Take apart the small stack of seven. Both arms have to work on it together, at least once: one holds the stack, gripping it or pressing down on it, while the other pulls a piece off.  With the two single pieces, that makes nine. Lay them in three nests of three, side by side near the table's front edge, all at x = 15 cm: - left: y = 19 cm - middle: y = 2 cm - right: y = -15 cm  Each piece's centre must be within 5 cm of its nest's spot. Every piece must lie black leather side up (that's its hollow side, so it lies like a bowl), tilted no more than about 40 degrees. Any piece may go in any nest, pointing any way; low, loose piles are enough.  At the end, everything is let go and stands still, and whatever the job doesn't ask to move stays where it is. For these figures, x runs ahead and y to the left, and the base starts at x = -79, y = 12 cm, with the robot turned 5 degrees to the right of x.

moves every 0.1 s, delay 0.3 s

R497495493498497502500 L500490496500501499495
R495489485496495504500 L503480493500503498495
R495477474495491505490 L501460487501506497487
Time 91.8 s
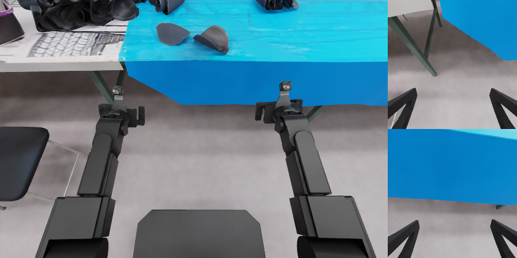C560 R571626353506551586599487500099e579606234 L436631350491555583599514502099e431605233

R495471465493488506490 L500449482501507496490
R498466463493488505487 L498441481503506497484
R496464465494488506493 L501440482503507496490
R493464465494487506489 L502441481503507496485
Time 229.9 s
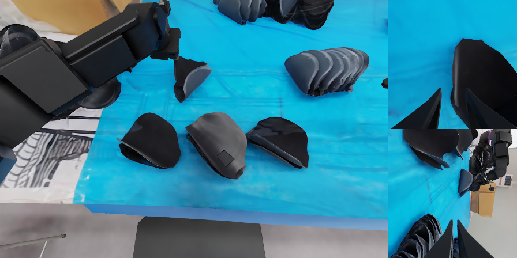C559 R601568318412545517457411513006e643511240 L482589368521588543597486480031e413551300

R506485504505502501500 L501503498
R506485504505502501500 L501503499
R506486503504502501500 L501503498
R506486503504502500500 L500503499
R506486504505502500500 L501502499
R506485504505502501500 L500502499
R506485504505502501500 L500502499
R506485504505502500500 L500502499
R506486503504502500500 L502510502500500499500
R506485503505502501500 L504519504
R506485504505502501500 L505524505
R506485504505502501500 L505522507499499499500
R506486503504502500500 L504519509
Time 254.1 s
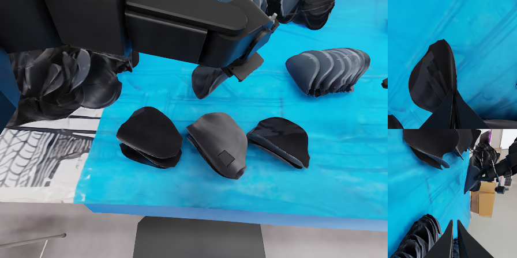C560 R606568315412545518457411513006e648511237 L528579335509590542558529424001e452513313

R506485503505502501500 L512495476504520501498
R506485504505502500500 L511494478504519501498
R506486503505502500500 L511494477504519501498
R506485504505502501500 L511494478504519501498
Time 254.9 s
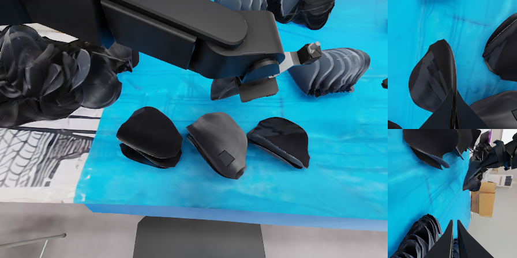C560 R606568315412545518457411514006e648511237 L537574319529587541515538409001e453505313

R505485503505501501500 L514498476503519501498
R505485503505501501500 L515498475503519500498
R506485504504502501500 L514496477505519500498
R506486504504502501500 L513497477504519501498
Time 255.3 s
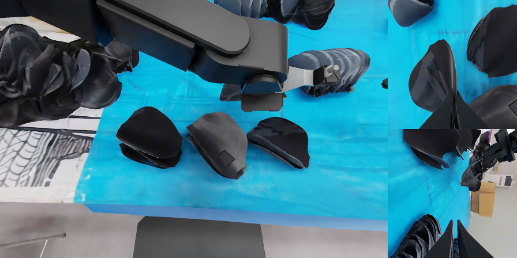C560 R606568315412545518457411513006e648511237 L542573311537585537490544411001e454503312

R506486504505502500500 L513499476504519502498
R506486504505502500500 L513499477505519501498
R506486504504502501500 L513501476504519501498e512498499
R506485504504502501500 L512502477504519502498e512500500
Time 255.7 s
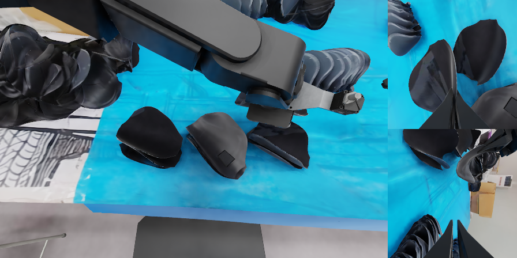C560 R606568315412545517457411513006e648511237 L547572302547583530467548419001e458501312

R506486504505502500500 L512506480503516501498
R506486504505502500500 L513510483502514500498
R506485504505502501500 L508518489501509500498
R506485504504502501500 L504522498501503501498
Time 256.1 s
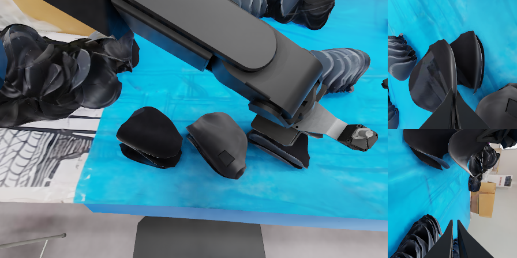C560 R606568315412545517457411513006e648511237 L552573292552583521446552434001e463499312

R506486504504502500500 L502524500e503526504
R506486504505502500500 L503516500499500500498e500523504
R506485504505502501500 L503513499
R506485504505502501500 L503510503
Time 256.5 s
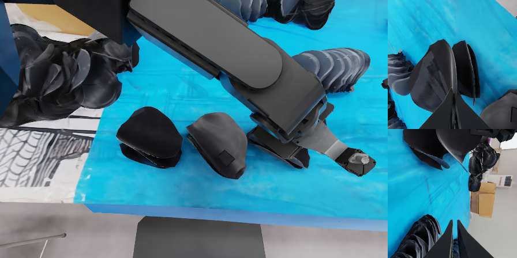C560 R606568315412545517457411513006e648511237 L554577288555582517438554443001e466501312

R506485504505502501500 L502512502
R506486504505502500500 L501513503
R506486504505502500500 L501513502e498518502
R506486504504502501500 L501510502e497518502
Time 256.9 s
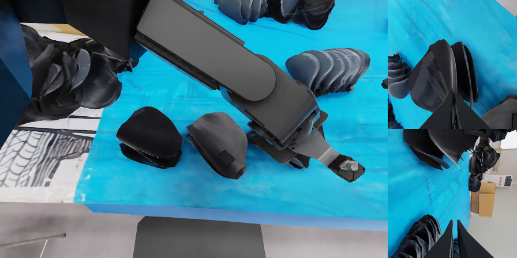C560 R606568315412545517457411513006e648511237 L555581288555582516438554443001e467506313

R506485504504502501500 L501510501
R506486504505502500500 L502506505
R506486504505502500500 L502506505
R506485504504502501500 L501505504
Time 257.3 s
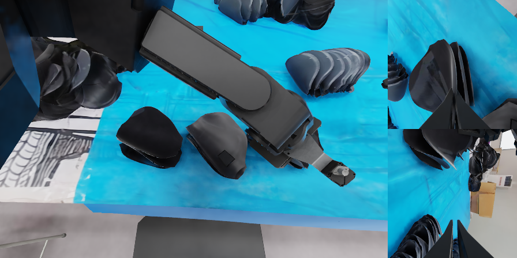C560 R606568315412545517457411513006e648511237 L554585287555582516437553443001e467510313

R506485504505502501500 L500504503
R506486504505502500500 L500504503
R506486504504502500500 L500504503
R506485504504502501500 L500504503
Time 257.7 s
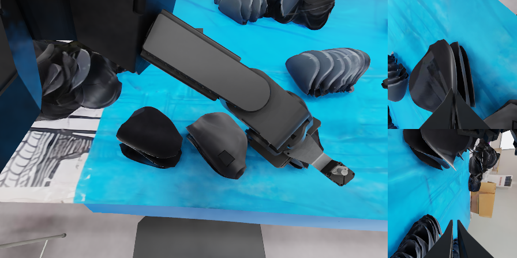C560 R606568315412545517457411513006e648511237 L555585287555582516437553443001e467511313

R505485504505502501500 L500504503
R506486504505502500500 L500503504
R506486504505502500500 L500502503
R505485504505502501500
R505485504505502501500
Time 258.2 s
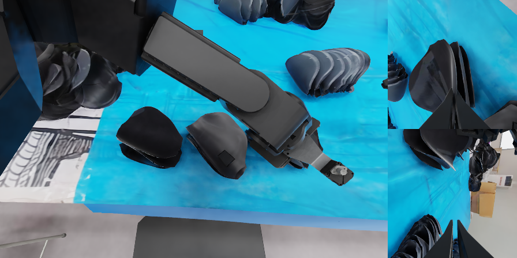C560 R606568315412545517457411514006e648511237 L555586288555582516438553442001e467512313

R506485503505502501500
R506486503505502501500
R506486503504502500500
R506486503504502500500
R506485504505502501500
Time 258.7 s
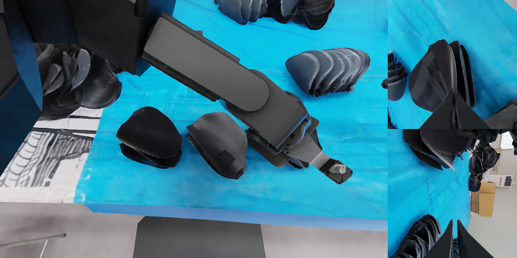C560 R606568315412545518457411513006e648511237 L555586288555582516438553442001e466512313

R506485504505502501500
R506486503505502500500
R506486504504502500500 L500502500
R506485504504502501500 L500505500
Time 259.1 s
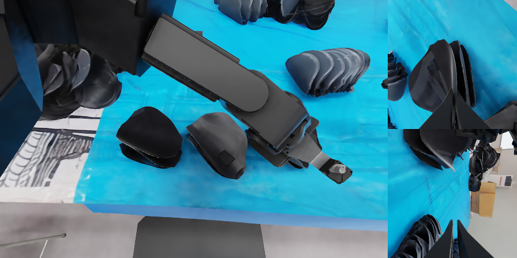C560 R606568315412545518457411514006e648511237 L555586288555582516438553442001e466513313

R506485504505502501500 L500504500500500500514
R505485504505502500500 L500503500500500501510
R506486504505502500500 L500501500500500501508
R506485503505501501500
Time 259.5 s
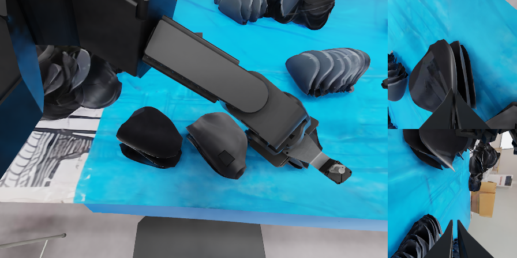C560 R606568315412545518457411514006e648511237 L555587288555582516438553442002e466513313

R506485503505502501500
R506486504504502501500
R506486503504502500500
R506486504505502500500
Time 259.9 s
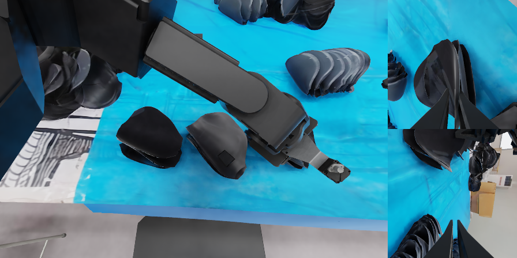C560 R606568315412545518457411513006e648511237 L555587288555582517438553442011e466514313

R505485504505502501500 L496494498
R506485504505502501500 L493488497
R506485504505502501500 L487478495500500499500e480494501
R506486503504502500500 L481470494500499498500e472490500
R506486503504502500500 L479468493498495496506
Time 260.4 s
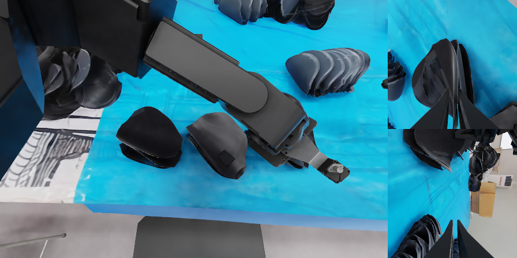C560 R606568315412545517457411513006e648511237 L554587288554583516438552441011e465513313

R505485504505502501500 L479472493497493496506
R506485504505502501500 L478474493496491494510
R506485504505502501500 L477476496495488494507
R506485504505502501500 L476479494494488494511
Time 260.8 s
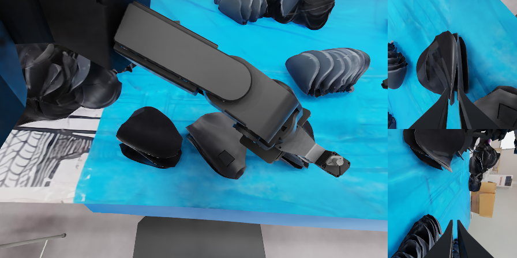C560 R606568315412545517457411514006e648511237 L547580288553583519443551435014e457512313

R506486503505502500500 L478479493494488494508
R506486503504502500500 L477482491492487494511
R506485503504502501500 L478482491493488494508e471516494
R506485504505502501500 L477483491493488495511e472516494
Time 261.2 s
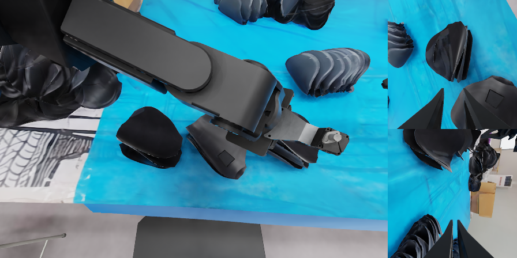C560 R606568315412545518457411513006e648511237 L537571290554580525464549421028e444513312

R506486504505502500500 L479483491493488494507
R506486504505502500500 L485486492496493495506
R505485504505502501500 L490490491497497496500
R505485503504502501500 L495495493498499498500
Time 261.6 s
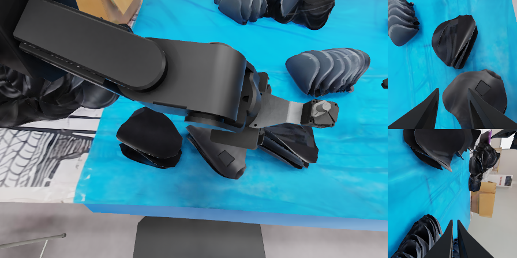C560 R606568315412545518457411514006e648511237 L530565291553580529483544412040e435516311

R506485503505502501500 L497497493
R506485504505502500500 L499498494
R506486503504502500500 L499498494
R506485503505502501500 L499498494
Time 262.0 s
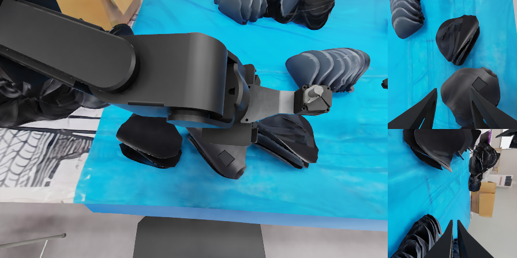C560 R606568315412545518457411514006e648511237 L527563290553579531490542410043e431517310

R506485504505502501500 L499498494
R507486504505502500500 L499498494
R506486503504502500500 L499498496
R505485503504502501500 L499499498
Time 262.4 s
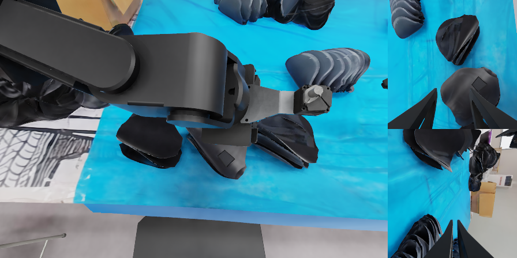C560 R606568315412545518457411514006e648511237 L526563290554579530490542410043e431517310

R506485504505502501500
R506485504505502501500
R506486503505502500500
R506486503505502500500
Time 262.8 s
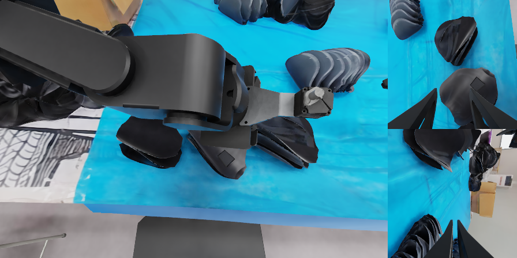C560 R606568315412545518457411514006e648511237 L526562289554579530489542410043e431518310

R506485503504502501500
R506485504504502501500
R506486504505502500500
R506486504505502500500
R505485503505502501500
R506485503505501501500
R506485503504501501500
R506486504504502500500
R506486505505503500500
R506485504505502501500
R506485503505502501500
R506486504505502500500
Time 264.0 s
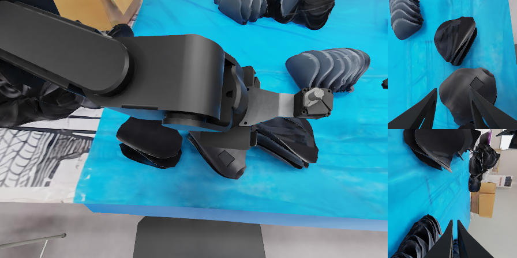C560 R606568315412545517457411513006e648511237 L526562289554579530489541410043e431518310

R506486503504502500500
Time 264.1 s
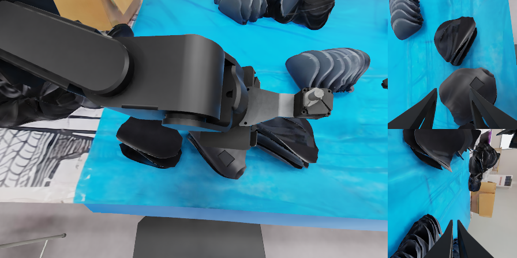C560 R606568315412545518457411513006e648511237 L526562289554579530489541410043e431518310

done
